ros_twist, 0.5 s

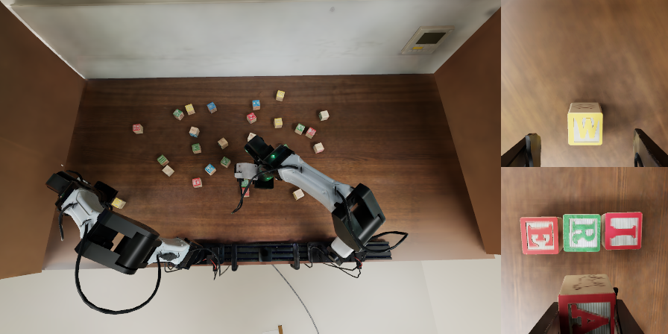R 257 28 81, -1 24 -97, 100 1 -1, 28. L 190 563 83, 12 24 -96, 89 -46 0, 55. Camera 38 53 933, 30 0 -95, -1 -100 0

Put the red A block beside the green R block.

right_twist: {linear: {x: -0.002, y: -0.001, z: -0.057}, angular: {x: 0.00, y: 0.00, z: 0.00}}
right_gripper: {position: 0.000}
left_twist: {linear: {x: 0.000, y: -0.002, z: -0.051}, angular: {x: -0.01, y: 0.00, z: -0.04}}
left_gripper: {position: 0.055}
